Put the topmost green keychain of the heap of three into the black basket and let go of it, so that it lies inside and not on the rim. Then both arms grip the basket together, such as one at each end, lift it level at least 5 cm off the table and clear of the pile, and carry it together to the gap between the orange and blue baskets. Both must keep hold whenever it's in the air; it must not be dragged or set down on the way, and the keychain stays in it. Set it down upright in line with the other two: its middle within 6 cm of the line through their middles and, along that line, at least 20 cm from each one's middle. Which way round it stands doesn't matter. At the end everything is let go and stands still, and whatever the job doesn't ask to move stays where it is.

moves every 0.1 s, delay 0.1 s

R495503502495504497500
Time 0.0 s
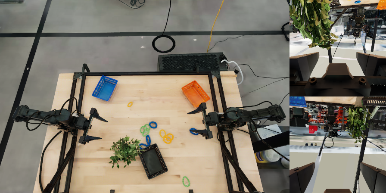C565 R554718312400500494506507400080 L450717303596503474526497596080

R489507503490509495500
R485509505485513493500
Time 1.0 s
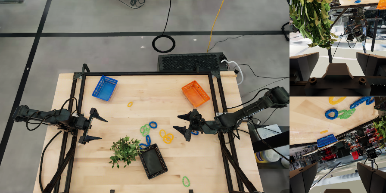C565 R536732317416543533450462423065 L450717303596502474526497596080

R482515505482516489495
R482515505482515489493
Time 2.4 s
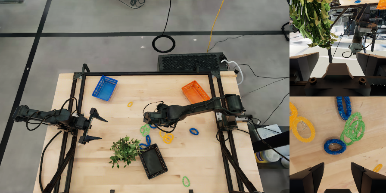C565 R512752323478597512404477517046 L450717303596502474526497596080

R489509502488511493500
R494505500494505496500
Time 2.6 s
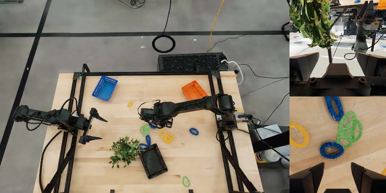C565 R509754323485599506405484526046 L450717303596502474526497596080

R498502499498502499500
hold
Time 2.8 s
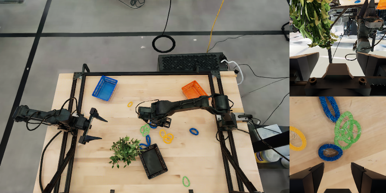C565 R509755323486599504405485529046 L450717303596502474526497596080

hold
hold
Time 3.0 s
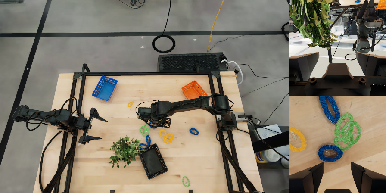C565 R509755323486599504405485528046 L450717303596502474526497596080

hold
R495500490
R488500480
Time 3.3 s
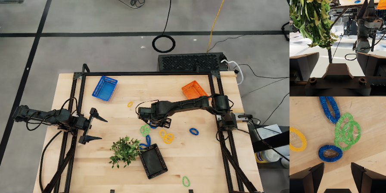C565 R508755322485599504405485529046 L450717303596502474526497596080

R481502469499500500500
R479504465
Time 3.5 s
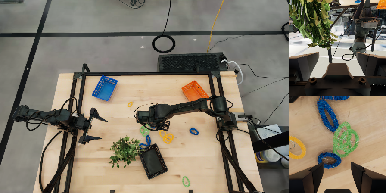C565 R505755316485599504405485528046 L450717303596502474526497596080

R484513476
R489519488499500500500
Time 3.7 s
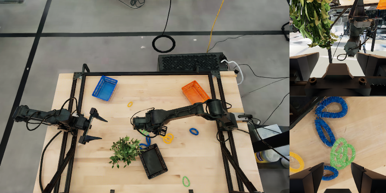C565 R501758310486599504405485529046 L450717303596502474526497596080

R495519499
R498514500
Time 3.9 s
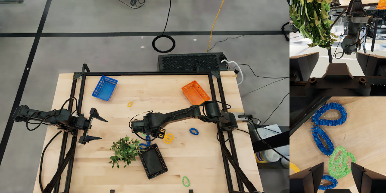C565 R500761310486599504405485529046 L450717303596502474526497596080

R498511500
R498511500
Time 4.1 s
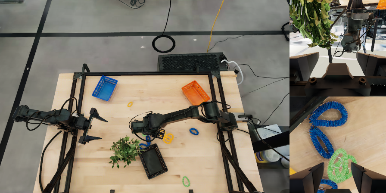C565 R500763310486599504405485529046 L450717303596502474526497596080

R499507500500500500460
R500503499500500500460
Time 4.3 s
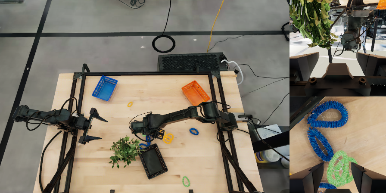C565 R499764310485599503406485529035 L450717303596502474526497596080

R501501500500500499466
R501501500500500499466
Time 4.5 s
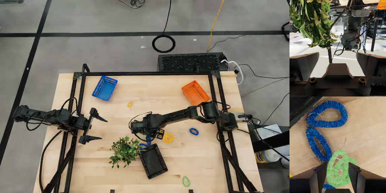C565 R500765310486599503405485529035 L450717303596502474526497596080

R500501500500500500466
R502491499
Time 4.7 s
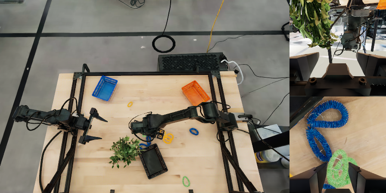C565 R500765310486599503405485529035 L450717303596502474526497596080

R505481499
R510466497499496501490
